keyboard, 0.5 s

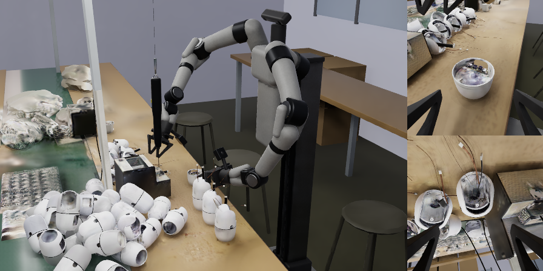R -197 740 1820, -37 86 -36, 44 -19 -88, 89. L 17 798 1735, -68 25 69, 72 1 70, 89. Camera 857, 0 34 94, 100 0 0

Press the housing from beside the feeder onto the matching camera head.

R> a2 f5 s1 q1 j1 L> a3 f9 q1
